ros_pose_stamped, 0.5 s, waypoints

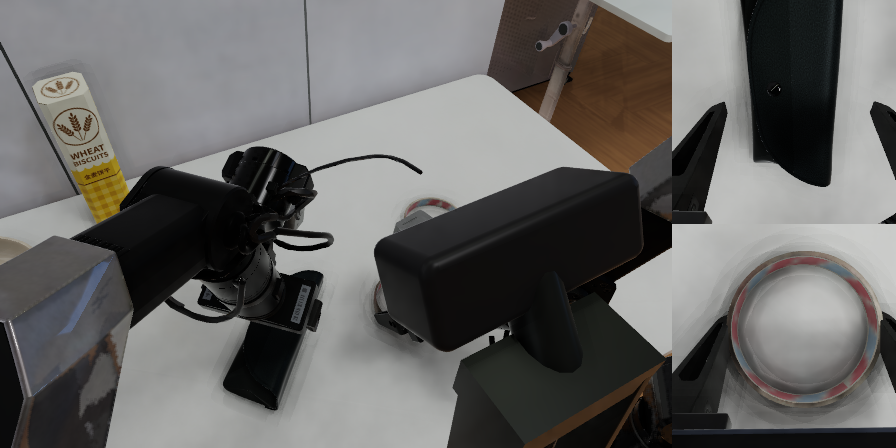R 261 -147 13, 64 11 -76, 17 -99 -1, 85. L 283 25 70, 22 -21 -95, -70 -72 0, 91. Camera -25 105 565, 60 -31 -74, -46 -89 0
right_pose: {position: {x: 0.2615, y: -0.1466, z: 0.0126}, orientation: {x: -0.935, y: -0.078, z: -0.345, w: 0.032}}
right_gripper: {position: 0.0848}
left_pose: {position: {x: 0.2834, y: 0.0251, z: 0.0704}, orientation: {x: 0.915, y: -0.371, z: 0.145, w: 0.057}}
left_gripper: {position: 0.0913}

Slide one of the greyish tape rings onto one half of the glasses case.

right_pose: {position: {x: 0.2608, y: -0.1470, z: 0.0353}, orientation: {x: -0.934, y: -0.077, z: -0.347, w: 0.034}}
right_gripper: {position: 0.0723}
left_pose: {position: {x: 0.2828, y: 0.0244, z: 0.0728}, orientation: {x: 0.915, y: -0.370, z: 0.150, w: 0.059}}
left_gripper: {position: 0.0922}
